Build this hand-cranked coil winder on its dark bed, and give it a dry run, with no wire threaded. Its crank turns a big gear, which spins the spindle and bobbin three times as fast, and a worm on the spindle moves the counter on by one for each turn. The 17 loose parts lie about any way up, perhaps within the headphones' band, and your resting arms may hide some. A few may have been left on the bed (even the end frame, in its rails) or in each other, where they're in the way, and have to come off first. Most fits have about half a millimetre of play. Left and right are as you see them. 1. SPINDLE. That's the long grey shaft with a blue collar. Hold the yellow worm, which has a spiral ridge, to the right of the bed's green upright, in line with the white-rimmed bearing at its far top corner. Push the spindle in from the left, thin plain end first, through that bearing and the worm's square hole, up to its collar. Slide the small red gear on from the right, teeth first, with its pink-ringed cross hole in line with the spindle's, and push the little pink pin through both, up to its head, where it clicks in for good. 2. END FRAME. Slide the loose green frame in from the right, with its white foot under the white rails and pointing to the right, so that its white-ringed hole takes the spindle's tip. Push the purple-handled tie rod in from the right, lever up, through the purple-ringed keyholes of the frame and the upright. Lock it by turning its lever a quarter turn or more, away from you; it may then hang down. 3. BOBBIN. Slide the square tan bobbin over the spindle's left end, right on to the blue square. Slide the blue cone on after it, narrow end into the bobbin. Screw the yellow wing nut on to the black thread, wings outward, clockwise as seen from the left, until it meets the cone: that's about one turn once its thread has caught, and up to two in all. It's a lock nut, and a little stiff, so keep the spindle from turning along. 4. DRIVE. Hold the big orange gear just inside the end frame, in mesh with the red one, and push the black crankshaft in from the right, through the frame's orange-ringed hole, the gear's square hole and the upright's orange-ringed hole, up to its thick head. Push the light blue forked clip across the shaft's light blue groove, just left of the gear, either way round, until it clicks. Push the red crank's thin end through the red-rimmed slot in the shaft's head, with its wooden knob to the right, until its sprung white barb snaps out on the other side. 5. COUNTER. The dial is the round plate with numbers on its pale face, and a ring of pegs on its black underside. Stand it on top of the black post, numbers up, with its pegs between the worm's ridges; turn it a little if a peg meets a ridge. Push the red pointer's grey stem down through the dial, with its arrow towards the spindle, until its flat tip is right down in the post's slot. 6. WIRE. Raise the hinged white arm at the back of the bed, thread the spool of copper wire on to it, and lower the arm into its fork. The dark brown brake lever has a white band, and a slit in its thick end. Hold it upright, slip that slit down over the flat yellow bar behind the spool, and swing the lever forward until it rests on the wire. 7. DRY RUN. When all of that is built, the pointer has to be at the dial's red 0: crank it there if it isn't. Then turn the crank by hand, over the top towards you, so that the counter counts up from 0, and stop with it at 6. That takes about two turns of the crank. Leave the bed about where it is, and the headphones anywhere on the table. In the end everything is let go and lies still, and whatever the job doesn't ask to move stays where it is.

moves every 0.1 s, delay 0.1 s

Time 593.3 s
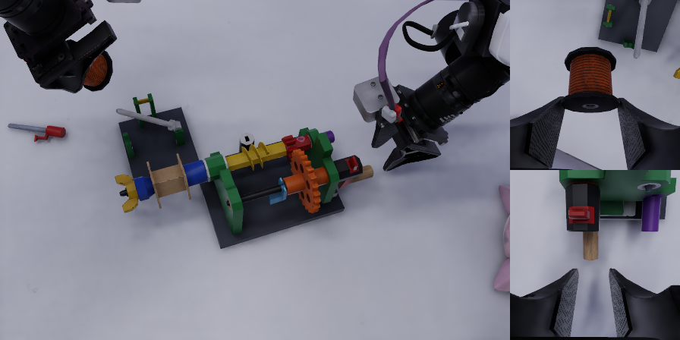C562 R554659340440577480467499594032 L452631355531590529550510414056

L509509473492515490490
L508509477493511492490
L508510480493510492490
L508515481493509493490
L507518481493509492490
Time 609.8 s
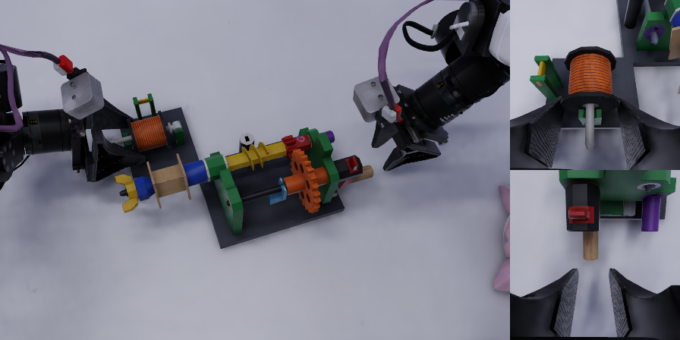C562 R554659340440577480467499594032 L469664350592525530531500405056

L500500501501500500509
L500500501501500500508
hold
L500502498
L500502498
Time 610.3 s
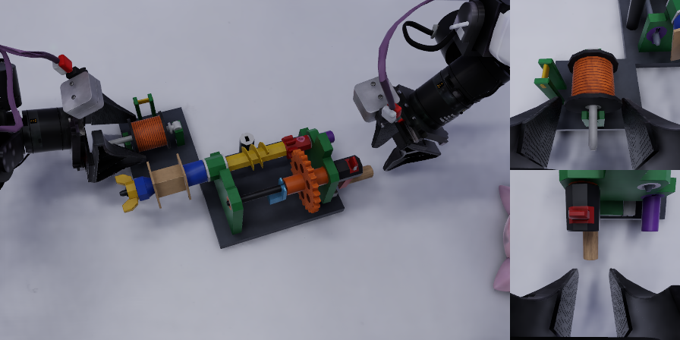C562 R554659340440577480467499594032 L469664350592524531531502405064

L500502498
L500502498
L500503498
L500502498
L500502498
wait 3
L486498495498499500500
L472494491
L473493492
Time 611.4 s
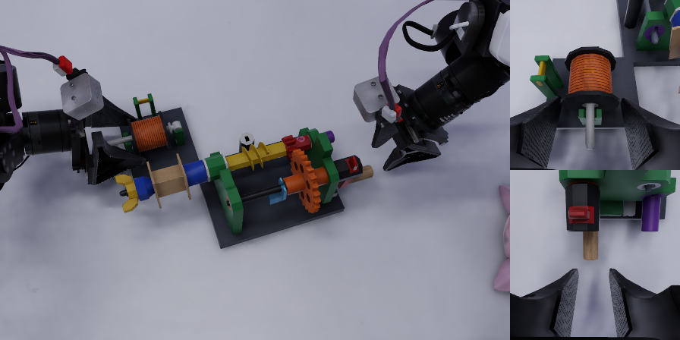C562 R554659340440577480467499594032 L468665349592525530532499405064

L466489491497494501500
L466482491496491502500
L471480492497492502500
L466482492495488502472
L463487489491486502472
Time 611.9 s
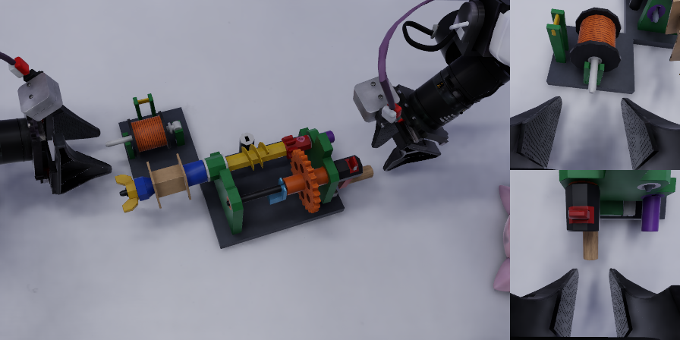C562 R554659340440577480467499594032 L456664346589528536541488409060

L460492484487482501481
L458491483484480501500
L459492481483479501500
L462493480483479501500
L464495477482479500500
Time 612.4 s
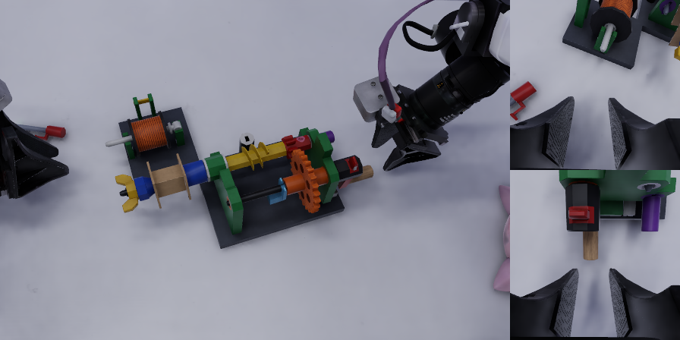C562 R554659340440577480467499594032 L441662339580534548558473423037

L465496475482478499500
L467496474482478499500
L469497473482478498500
L472497471482478498500
L473498470482478497500
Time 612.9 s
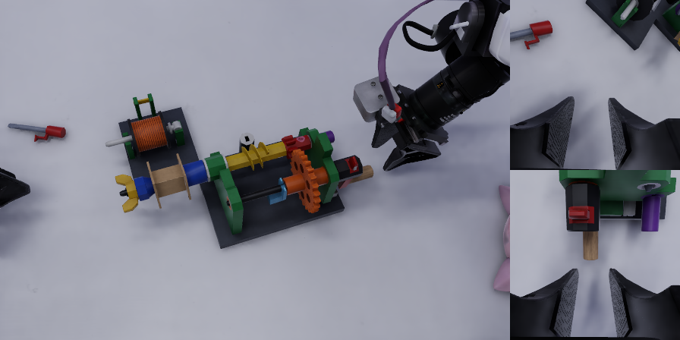C562 R554659340440577480467499594032 L429662330568543559573455449037

L476499469481478497500
L477499468481478497500
L480500467482479496500
L482501465482479495500
L485502465482478495500
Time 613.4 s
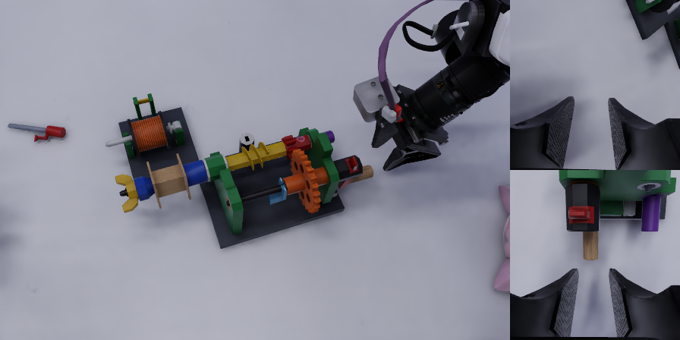C562 R554659340440577480467499594032 L421661319555553565579442480037

L487502465482478494500
L490502465482479494500
L491502466482479494500
L493503467482479493500
L495504468482479493500
